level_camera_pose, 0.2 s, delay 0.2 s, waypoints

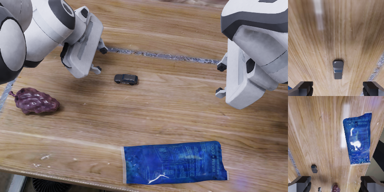R 179 646 502, -50 87 8, -16 0 -99, 65. L -128 792 688, 57 81 -10, 17 0 99, 65. Camera 884, 0 82 58, 100 0 0
R545661375450587508484500401065 L468698422557581490517500599065

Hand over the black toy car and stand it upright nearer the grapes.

done
